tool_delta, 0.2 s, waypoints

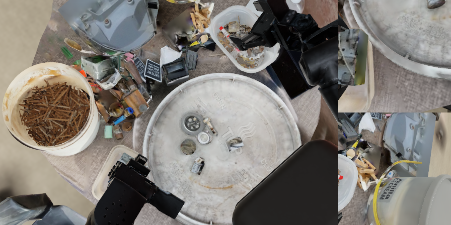R 182 1035 491, -64 62 45, 58 1 81, 107. L -99 1118 107, -11 98 19, -54 10 -83, 70. Camera 1202, 0 97 23, 100 0 0

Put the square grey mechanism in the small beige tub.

L481521506502503486484
